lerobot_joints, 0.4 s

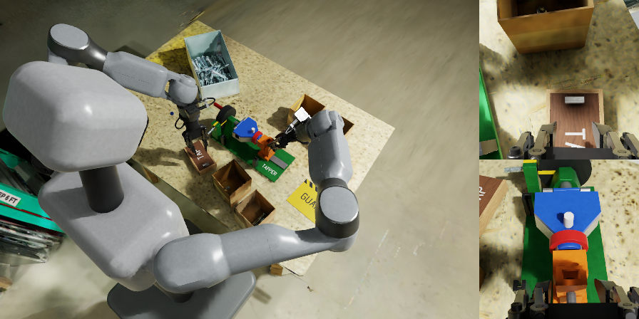R joints 34 51 -81 70 54 -17 -59, 582 -64 125, 0 58 -82, 100 -1 -1, 51. L joints 132 43 -81 -105 -36 19 52, 390 142 79, -10 -29 -95, -95 33 0, 43. Camera -47 -406 1143, 41 33 -85, 63 -77 0
{"right_j1.pos": 34.2, "right_j2.pos": 51.1, "right_j3.pos": -81.1, "right_j4.pos": 70.1, "right_j5.pos": 54.4, "right_j6.pos": -16.6, "right_j7.pos": -59.0, "right_grip.pos": 57, "left_j1.pos": 131.6, "left_j2.pos": 42.5, "left_j3.pos": -80.9, "left_j4.pos": -105.5, "left_j5.pos": -35.8, "left_j6.pos": 19.4, "left_j7.pos": 52.5, "left_grip.pos": 48}

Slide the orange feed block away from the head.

{"right_j1.pos": 33.0, "right_j2.pos": 52.7, "right_j3.pos": -81.3, "right_j4.pos": 69.3, "right_j5.pos": 54.4, "right_j6.pos": -16.3, "right_j7.pos": -57.8, "right_grip.pos": 58, "left_j1.pos": 131.6, "left_j2.pos": 42.4, "left_j3.pos": -80.7, "left_j4.pos": -105.4, "left_j5.pos": -35.8, "left_j6.pos": 19.3, "left_j7.pos": 52.6, "left_grip.pos": 50}
